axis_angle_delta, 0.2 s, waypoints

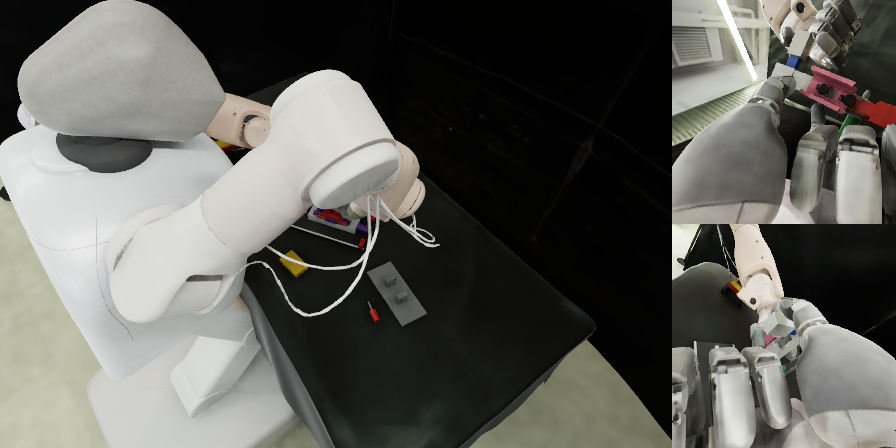R 359 -39 279, -28 96 1, 0 -1 100, 36, tips -47 -75 200, -44 -118 199, -22 -78 97, -3 -80 91, 16 -85 80. L 411 16 240, -31 -86 41, 64 -51 -58, 34, tips -45 76 196, -43 119 197, -25 78 97, -3 80 93, 15 86 83. Camera -18 -594 950, 36 49 -79, 80 -61 -1

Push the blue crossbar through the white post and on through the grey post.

right position: 0.3 0.2 0.1; rotation: 0.13 0.39 0.91 0.1; gripper: 3.8; thumb: 0.0 0.0 0.0; index: 0.0 0.0 0.0
left position: 0.0 0.0 0.0; rotation: -0.52 -0.06 -0.85 0.1; gripper: 3.5; thumb: 0.0 0.0 0.0; index: 0.0 0.0 0.0; middle: 0.0 0.0 0.0
